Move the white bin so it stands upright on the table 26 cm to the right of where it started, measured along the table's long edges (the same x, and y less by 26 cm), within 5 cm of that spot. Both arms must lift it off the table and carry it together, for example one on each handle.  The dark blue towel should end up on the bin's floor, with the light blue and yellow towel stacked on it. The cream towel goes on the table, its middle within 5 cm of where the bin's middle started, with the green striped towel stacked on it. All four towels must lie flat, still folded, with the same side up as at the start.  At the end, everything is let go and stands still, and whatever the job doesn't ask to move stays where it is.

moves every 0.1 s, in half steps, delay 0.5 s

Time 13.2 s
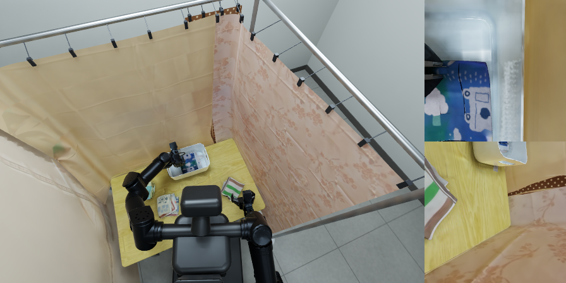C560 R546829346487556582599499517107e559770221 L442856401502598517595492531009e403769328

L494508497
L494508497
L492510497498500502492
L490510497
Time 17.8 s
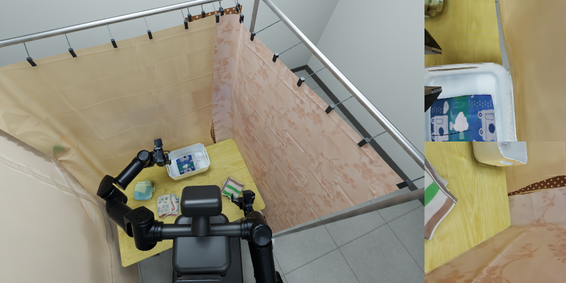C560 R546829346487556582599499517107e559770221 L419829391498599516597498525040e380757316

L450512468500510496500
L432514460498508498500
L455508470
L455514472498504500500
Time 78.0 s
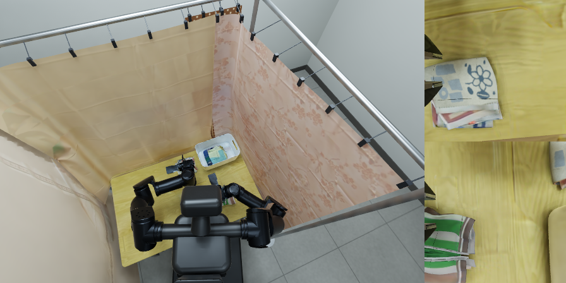C560 R506846343491597521594501534029e581787298 L456845386493598519478480595028e410778322

hold
hold
hold
hold
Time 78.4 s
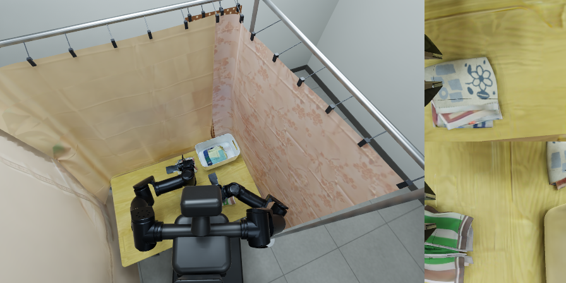C560 R506845343491597522594500535029e583786300 L456845386493598519478480595028e410778322

hold
R515496506510502503531 L511496491500508500512
R533492510518506504531 L522494483500518500512
R555488511522508505521 L535490474500530500509
R563488510526508505505 L540486469500536498500
R573486511530510506500 L545486465502540498500
R574486507532510506500 L545486465502540498500
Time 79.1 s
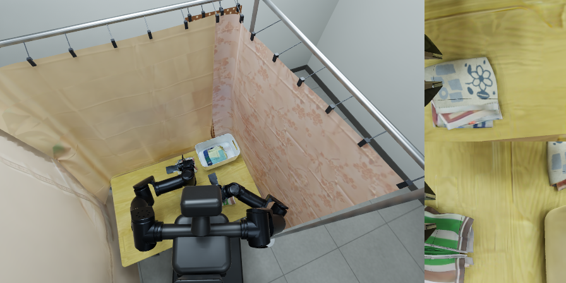C560 R506845343490597523594501535033e584786299 L456845385493598519478480596029e410778322

R549494498516506502500 L527490477500524500500
R547496494516506504500 L525490479500522500500
R559486513527510507500 L536488472502532498500
R549498498516506502500 L527492479502524498500
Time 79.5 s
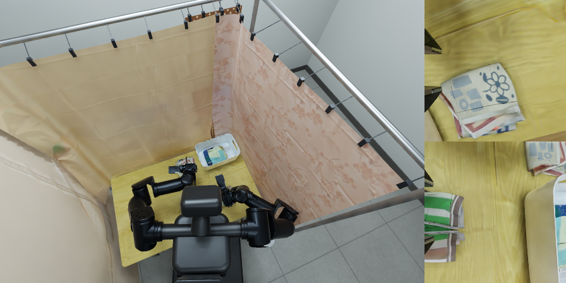C560 R516842348488590541595499530059e594780291 L463843380498598520499480598039e407777321

R549500494516506502500 L526492481502524500500
R559486511528510505500 L537488474502534500500
R549498498514506502500 L527492479500524500500
R549502496514506502500 L523494481500522498500
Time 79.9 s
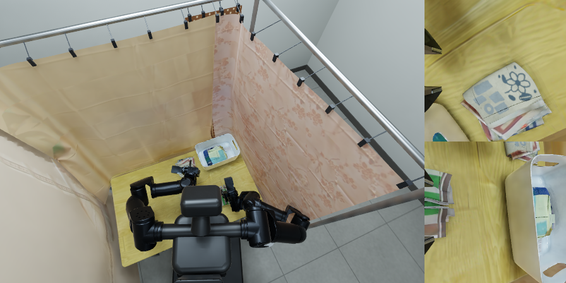C560 R526838351486580558597499524059e605771282 L470841374503598520519479596040e404776321

R561488513528508505500 L536494472500532498500e494482513
R568496504526508503500 L545496465502540498500e498482518
R563500500520508502500e507482473 L544498467504540500500
R536502498510506501500e501494478 L543504465502540500500
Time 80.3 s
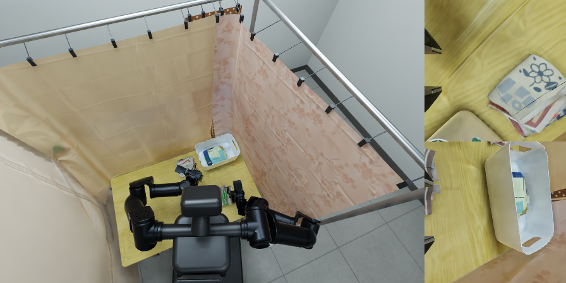C560 R536836353487569571598499519059e612762276 L477840369508598520538479590040e403774322

R515506494 L547506465502540498500
L547512465500540498500
L545518465500538498500
L544524467502538498500
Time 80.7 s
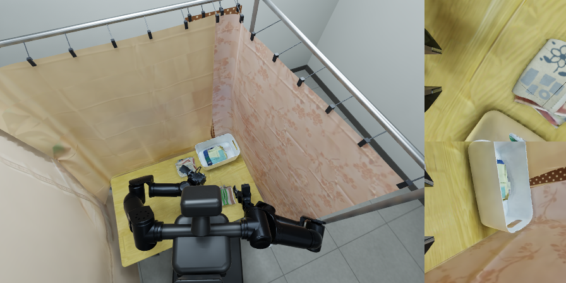C560 R546833356488555583599500514059e615756273 L484839363513597518557478579040e402772324

L542528467502538500500
L526518481502524500500
L522514489502518500500e514506502
L524516487502520500500e516508500
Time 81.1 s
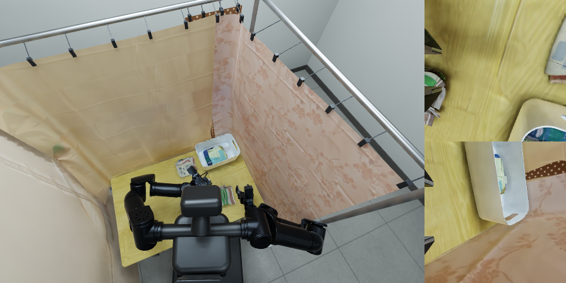C560 R549833355490553584599500512059e615756270 L493841355519597514577476559040e403771326

L524518481500520498500
L520514486500516498500
L513512490500512500500
L513508492500510500500
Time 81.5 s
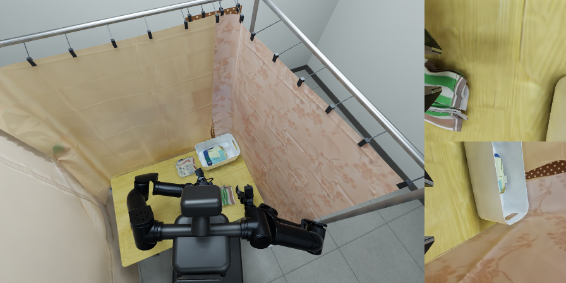C560 R550833355490553584599500512059e615756270 L500846349522597510588475541040e407771328

L511508493500510500500
L511506495502508500500
L508506497502506500500
L509506495500508500500
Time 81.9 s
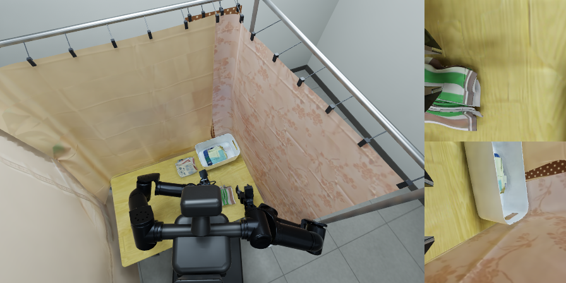C560 R550833355490553584599500512059e615756270 L504849346524597507592475529040e409772328

L508506497500508500500
L508502501
L504500500
hold
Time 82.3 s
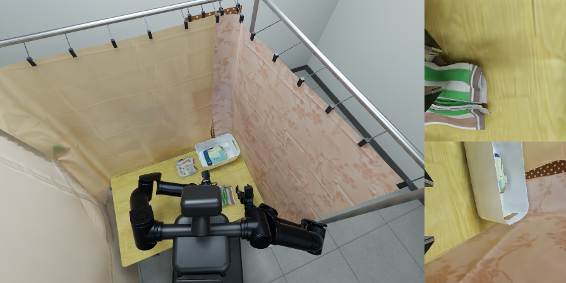C560 R550833355490553584599500512059e615756270 L506850344525597506594475524040e411772329

hold
hold
L499516508502502500500
L496532514
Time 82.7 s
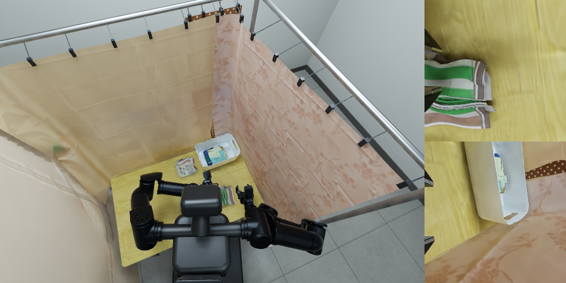C560 R550833355490553584599500512059e615756270 L507851343525597505595474520040e413772329

L492540513
L495536507
L498532502500502500500
L500522500
L498518500
L500516498
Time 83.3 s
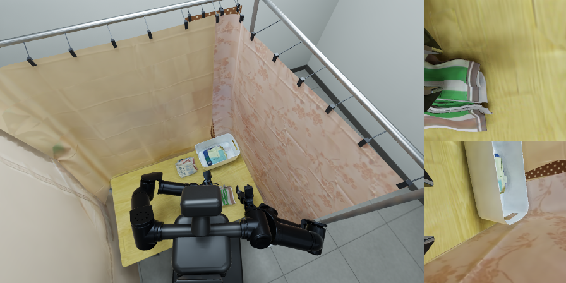C560 R550833355490553584599500512059e615756270 L507855345525597506595474519040e413772329

L500516498e503514488
L500514496e503514488
L500514498
L500512500
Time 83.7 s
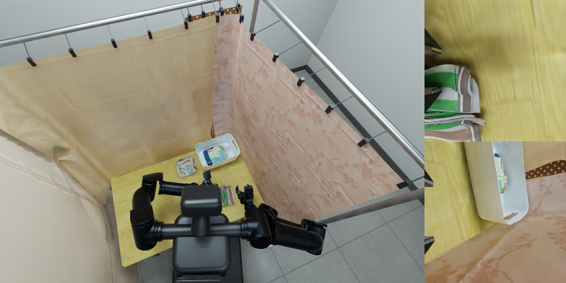C560 R550833355490553584599500512059e615756270 L507860346525597506595474518040e415773329

L502512500
L500508498500500500460
L500504496500500500460
L498504496498500500472
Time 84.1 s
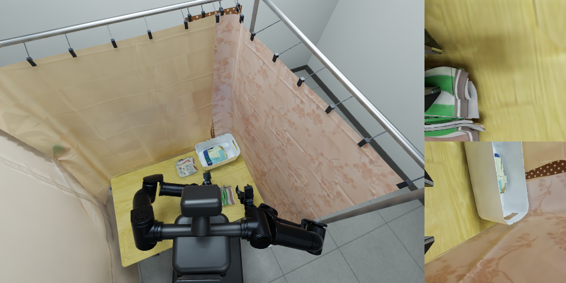C560 R550833355490553584599500512059e615756270 L506863346525597506595474518040e415775327

L496504498498500502491
L496504498500500502492
L496504498500500502492
L496504498
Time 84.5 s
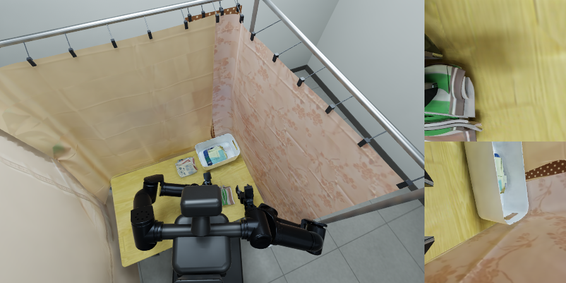C560 R550833355490553584599500512059e615756270 L507864346526596506595473518019e416775327

L496504498
L496504498
L498504498
L498502498
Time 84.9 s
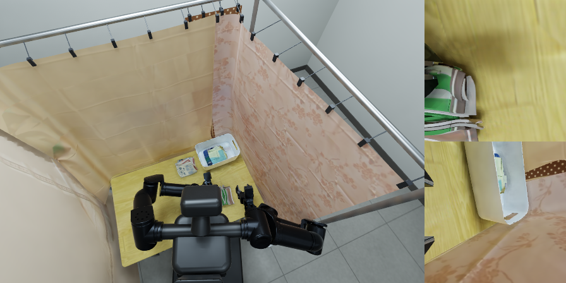C560 R550833355490553584599500512059e615756270 L507864346526596506595474518009e416775327

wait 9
L498486498500498498492
L498472498500496498492
L502444502501492494492
L509420505503488490492
L507394509506484487492
L507378509506484485492e456498481
L500372514506480485492e457500477
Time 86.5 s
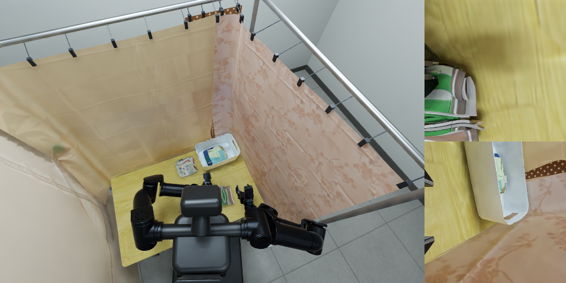C560 R550833355490553584599500512059e615756270 L506864345525597506595474519009e415775327

L494378515506474487492
L477390523505472489492
L466402528503470490492
L453428537503470494492
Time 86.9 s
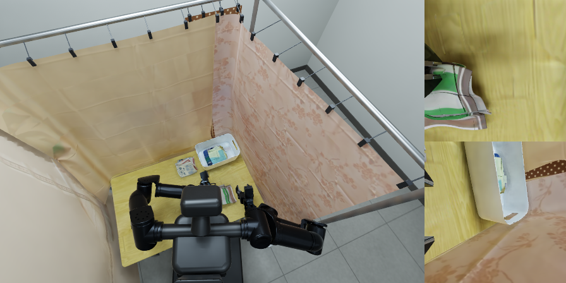C560 R550833355490553584599500512059e615756270 L505848345529595509591470527009e408774326

L451446536500472496492
L456462533500476498492
L455472537500476500492
L449478542500472500492
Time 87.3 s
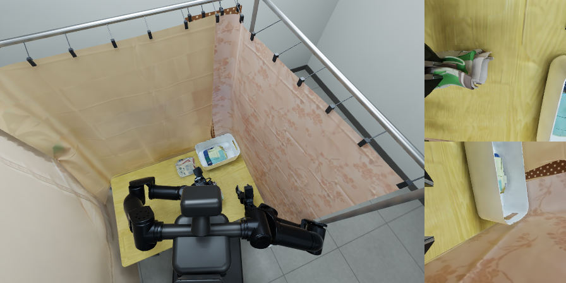C560 R550833355490553584599500512059e615756270 L501827348532593517583464543009e401773322

L449482542500474500492
L451484542500476502492
L448486548500474502492e483476508
L452488551500474502492e484472512
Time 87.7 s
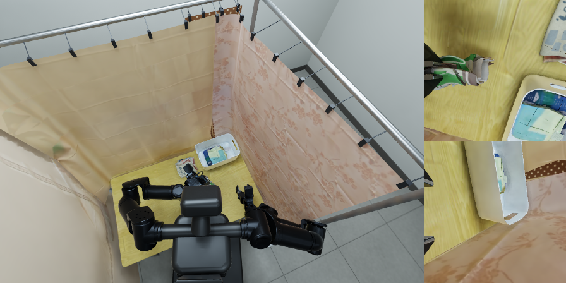C560 R550833355490553584599500512059e615756270 L491819354528593522573464559009e395770320

L453488559500474502492
L454488561500474502492
L454488561500474502492
L458488563500474502492
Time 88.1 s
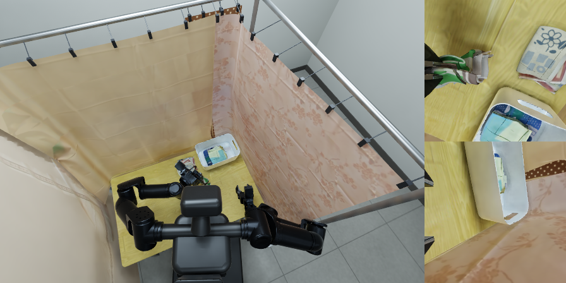C560 R550833355490553584599500512059e615756270 L480817361522595524561467572009e391769319

L459488570500474500492e503476523
L463486570500474500492e507474527
L465482574500474502492
L471486575498474500492
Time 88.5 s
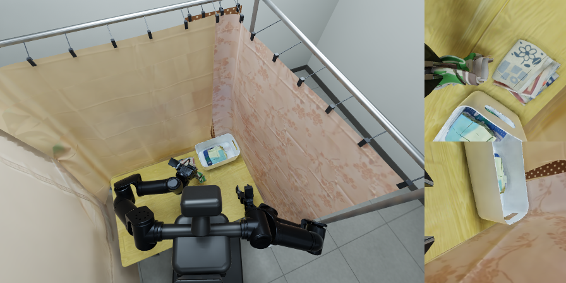C560 R550833355490553584599500512059e615756270 L470817371515596525548471583009e389765320

L470484579500474500492
L482486550502484500492
L486486551502484500492e513476526
L480488562498480500492e520472533
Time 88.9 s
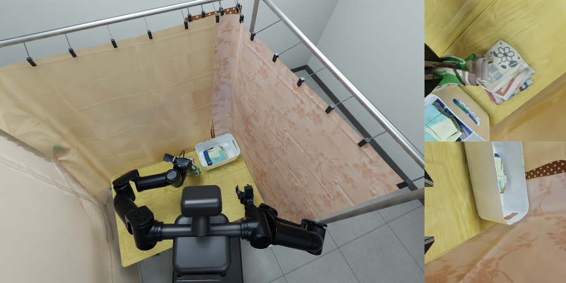C560 R550833355490553584599500512059e615756270 L461818382509597523532475591009e390762323

L472482581502476500492
L485484557502484500492
L485488555502482500492
L482492564500476500492
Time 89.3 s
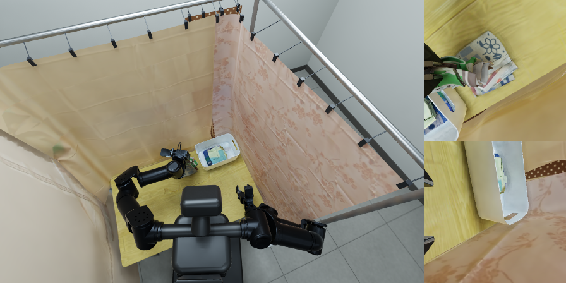C560 R550833355490553584599500512059e615756270 L456817393505598522518478596009e394760328

L477492570500474500492e541480531
L477496570500470498492e548482532
L473502573500464500492
L486500549500478500492
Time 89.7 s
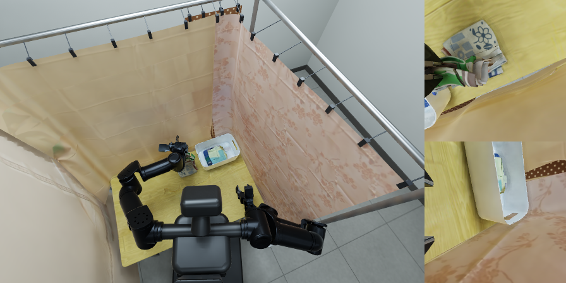C560 R550833355490553584599500512059e615756270 L451817404501598520505480598009e399757333

L494500535502482500492
L492506535502478498492
L500530518502480498492
L504550498504486498492
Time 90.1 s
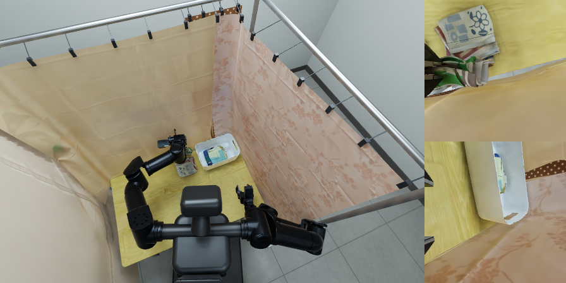C560 R550833355490553584599500512059e615756270 L446819416497599517485483597009e407755338

L510552487500492500492
L513550477
L517548474e507542477
L517540476e503538476
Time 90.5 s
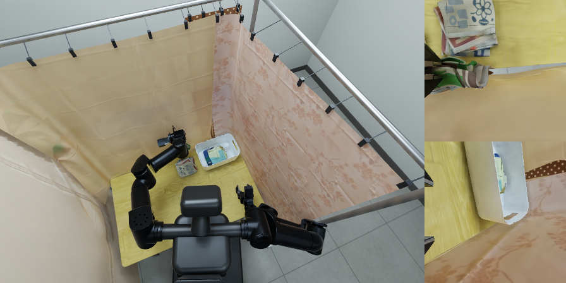C560 R550833355490553584599500512059e615756270 L443822422494599516470483594009e415756341

L525536461
L528528453
L526528451
L524530451
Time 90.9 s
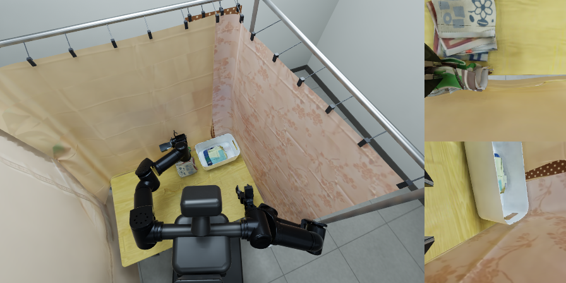C560 R550833355490553584599500512059e615756270 L443833419492598516466483592009e419761339

L524530449
L527534447
L527534447
L524532451
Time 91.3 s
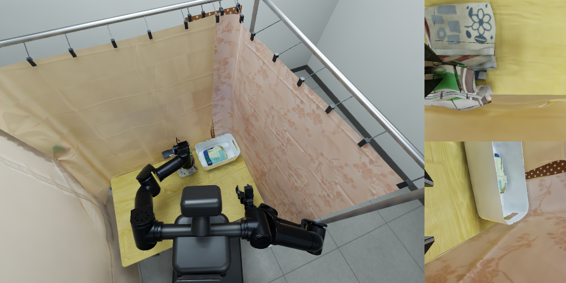C560 R550833355490553584599500512059e615756270 L447841410493599515465484592009e418768334

L521528456e504534464
L516520468e506530468
L520518472
L517514480
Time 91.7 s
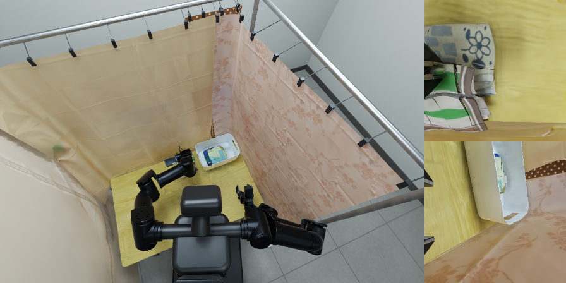C560 R550833355490553584599500512059e615756270 L452848399493599515465483592009e417774328

L514510488
L511506491
L511502495
L510502497
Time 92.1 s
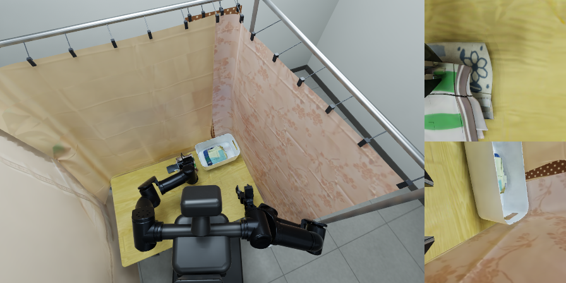C560 R550833355490553584599500512059e615756270 L454854391492599515466483592009e418780323

L508502497
L508502497
L508502497e506512485
L508502497e508512485
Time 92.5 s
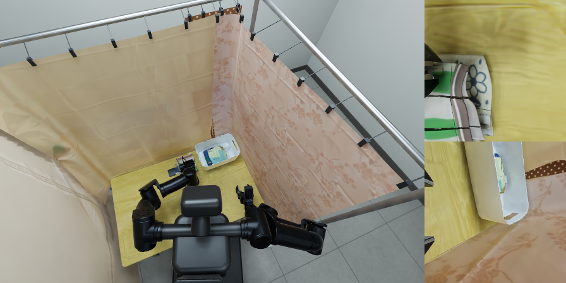C560 R550833355490553584599500512059e615756270 L456857387492599515466484592009e418782320

L508502497
L506498501
L504498502
L504498502
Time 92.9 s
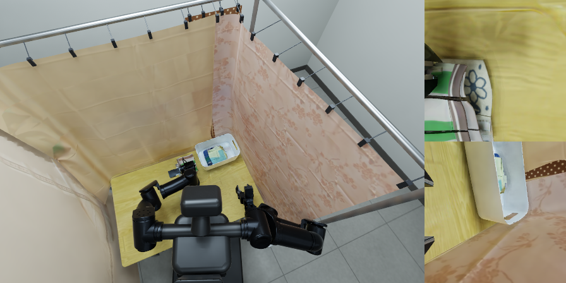C560 R550833355490553584599500512059e615756270 L456858386492599515466483592009e419783319

L504498502
L504498502
L504498502
hold
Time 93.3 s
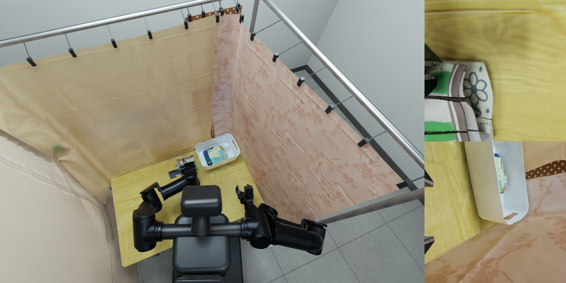C560 R550833355490553584599500512059e615756270 L457859385493599515465483592009e420785317

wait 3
L500498502502500500520
L500498500502500500520
L498498500500500500516
L496500502500500500505
L496500502
hold
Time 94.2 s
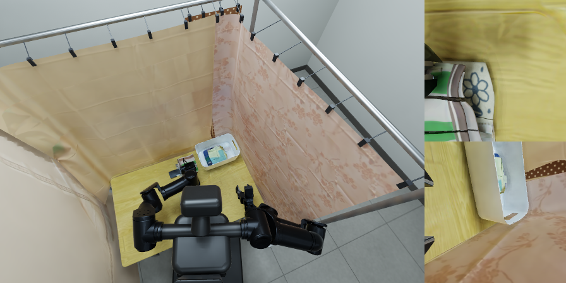C560 R550833355490553584599500512059e615756270 L458859385493599516465483592010e420785317

hold
L500472500
L500444500
L501428506503518504500
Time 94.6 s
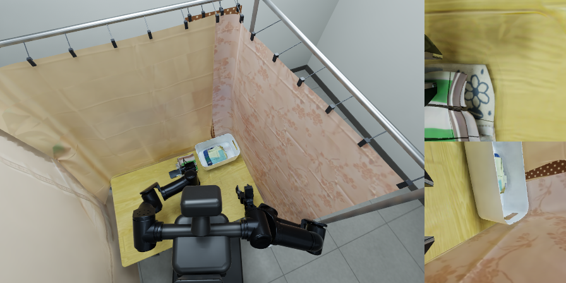C560 R550833355490553584599500512059e615756270 L458859385493599516466483592027e420785317

L501430506505534509500
L497438492505540513540
L495444475503540512540
L489448444503540512540e435464502
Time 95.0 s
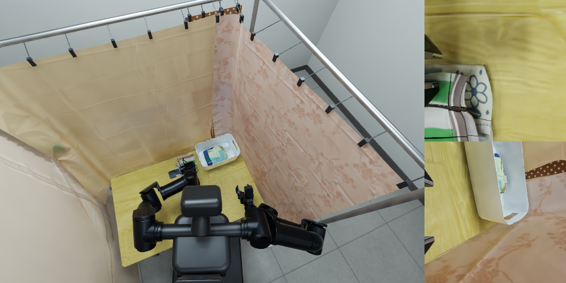C560 R550833355490553584599500512059e615756270 L457855384493599515465483592028e418784318

L483446423503538512532
L487462428499528508521
L491476455500518504510
L493484471502510502500
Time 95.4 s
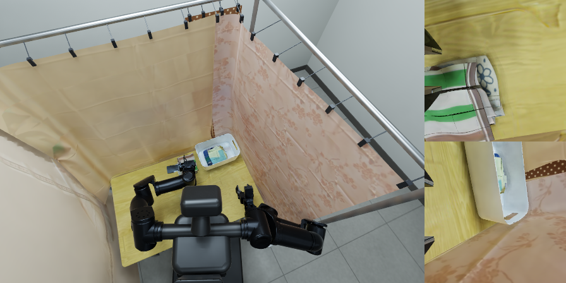C560 R550833355490553584599500512059e615756270 L457842383491598519486480597048e409776323

L495488475500508502500e486474512
L496490479500508502500e490472517
L497488490502506502500
L497492488500504502500
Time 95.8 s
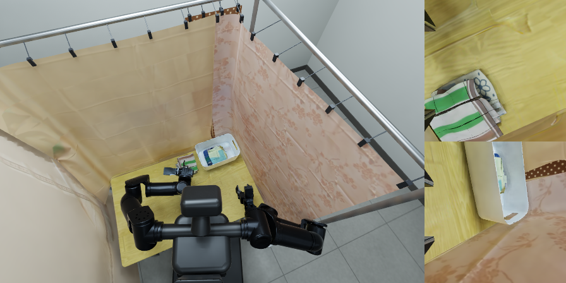C560 R550833355490553584599500512059e615756270 L454834371489597522510479597089e397770323

L499494488
L499494490500504502500
L497494490e497480512
L497494490500504500500e494478513
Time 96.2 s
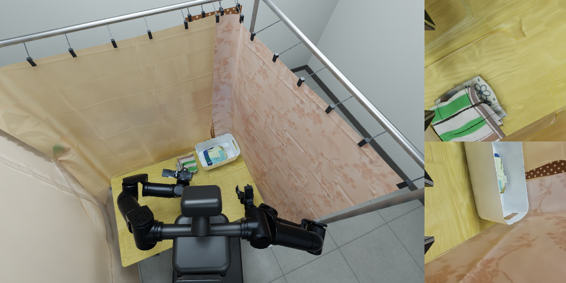C560 R550833355490553584599500512059e615756270 L453831366489597523515479597089e394766324

L500494496
hold
hold
hold
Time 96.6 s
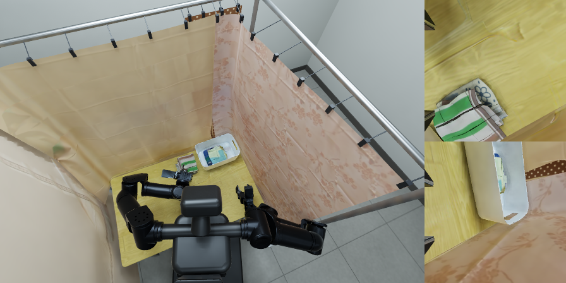C560 R550833355490553584599500512059e615756270 L453830364488597523517479596089e394764325

hold
hold
hold
hold
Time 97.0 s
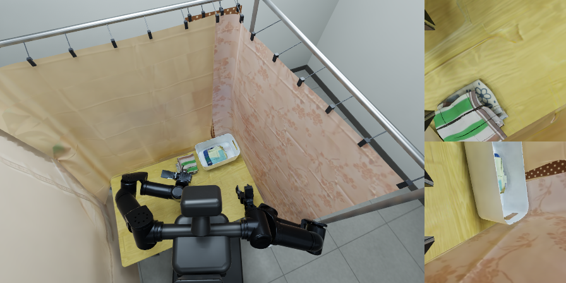C560 R550833355490553584599500512059e615756270 L453830363489597524519479596089e393762326

hold
hold
hold
hold
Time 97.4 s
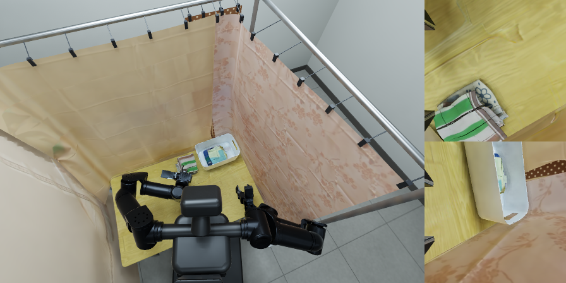C560 R550833355490553584599500512059e615756270 L453830363489597524519479596089e393762326

hold
hold
hold
hold
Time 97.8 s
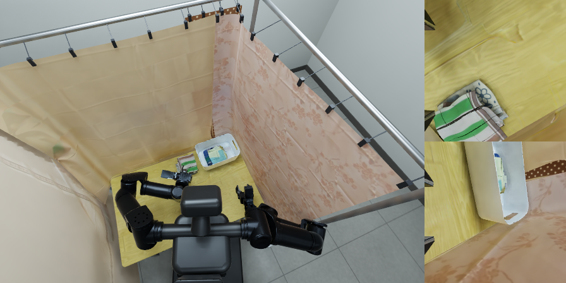C560 R550833355490553584599500512059e615756270 L453830363489597524519479596089e393762326

done
